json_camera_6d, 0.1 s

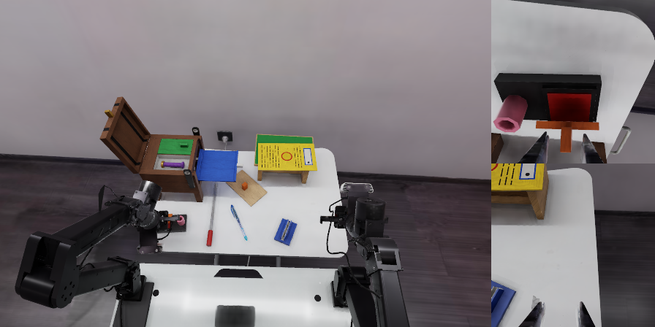R 285 130 849, 5 -22 97, 100 2 -4, 22. L -289 199 989, 1 35 94, -100 6 -1, 23. Camera 1007, -2 -57 -82
{"right": {"position": [0.285, 0.130, 0.849], "rotation": [0.011, -0.975, -0.222, 0.999, 0.021, -0.044], "gripper": 0.022}, "left": {"position": [-0.289, 0.199, 0.989], "rotation": [0.066, 0.935, -0.348, -0.998, 0.065, -0.014], "gripper": 0.023}}

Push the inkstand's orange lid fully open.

{"right": {"position": [0.285, 0.131, 0.849], "rotation": [0.011, -0.975, -0.221, 0.999, 0.021, -0.043], "gripper": 0.023}, "left": {"position": [-0.288, 0.206, 1.012], "rotation": [0.055, 0.943, -0.327, -0.998, 0.058, 0.000], "gripper": 0.024}}
